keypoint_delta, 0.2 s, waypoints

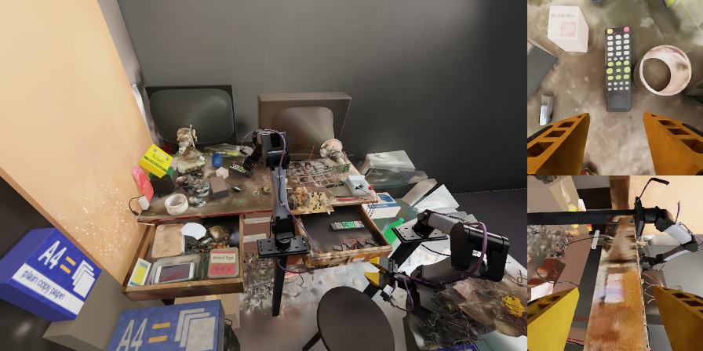R 448 806 393, -88 9 46, -9 -100 4, 93. L -75 652 915, -39 89 23, 52 1 85, 63. Camera 729, 0 62 79, 100 0 0

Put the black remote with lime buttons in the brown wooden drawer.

R500500500 L495520508497499496502499503
